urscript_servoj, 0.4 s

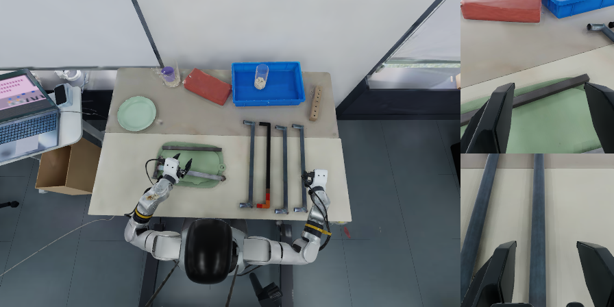R joints 3 -65 -19 13 48 31 26, 305 -390 87, 83 0 -55, 1 -100 1, 44. L joints -10 50 8 -39 -70 52 15, 322 143 168, 87 -34 -35, -36 -93 1, 49. Camera 74 -50 1030, 30 1 -95, 5 -100 0
servoj([0.0606, -1.1297, -0.3233, 0.2302, 0.8314, 0.5342, 0.4469]) # right
rq_move(118) # right
servoj([-0.1806, 0.8724, 0.1440, -0.6782, -1.2276, 0.9039, 0.2694]) # left
rq_move(102) # left

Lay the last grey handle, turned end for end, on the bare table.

servoj([0.0658, -1.1244, -0.3501, 0.2213, 0.8488, 0.5298, 0.4418]) # right
rq_move(113) # right
rq_move(99) # left
